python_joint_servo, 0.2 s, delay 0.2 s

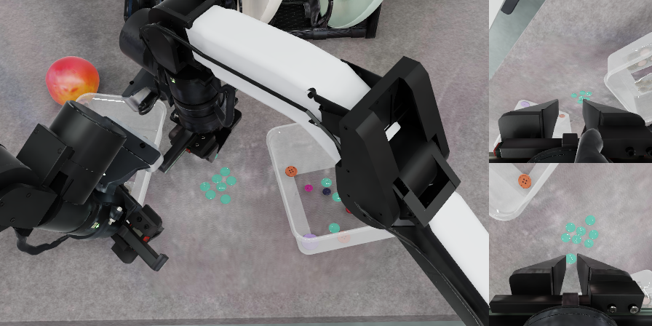R joints 48 144 134 -80 3 -6, 328 54 58, 4 -4 -100, -81 58 -5, 13. L joints -41 64 43 -42 2 6, 198 121 112, 32 -34 -89, 73 68 0, 29. Camera -116 -11 717, 54 3 -84, 0 -100 -3
right.servo_j([0.841, 2.508, 2.332, -1.401, 0.050, -0.108])
right.gripper.move(0.013)
left.servo_j([-0.716, 1.116, 0.758, -0.726, 0.030, 0.097])
left.gripper.move(0.029)

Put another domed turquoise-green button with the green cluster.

right.servo_j([0.847, 2.544, 2.225, -1.261, 0.062, -0.068])
right.gripper.move(0.000)
